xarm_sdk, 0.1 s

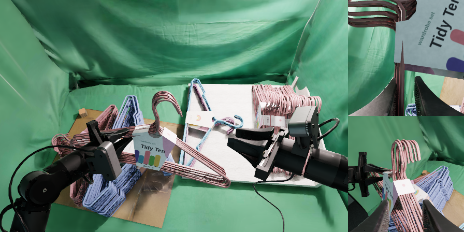R 216 -89 490, 47 85 -23, 73 -52 -43, 33. L 267 174 408, 70 -61 -37, -56 -15 -81, 16. Camera 2 3 910, 54 8 -84, 3 -100 -8
right.set_servo_cartesian([215.6, -89.3, 489.9, -117.9, -60.8, -4.3])
right.set_gripper_position(279)
left.set_servo_cartesian([266.6, 174.2, 407.6, -114.4, -26.6, -119.3])
left.set_gripper_position(132)

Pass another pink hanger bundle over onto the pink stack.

right.set_servo_cartesian([235.0, -98.8, 479.8, -125.4, -58.6, -5.3])
right.set_gripper_position(277)
left.set_servo_cartesian([279.2, 207.4, 390.9, -116.6, -33.7, -107.7])
left.set_gripper_position(0)
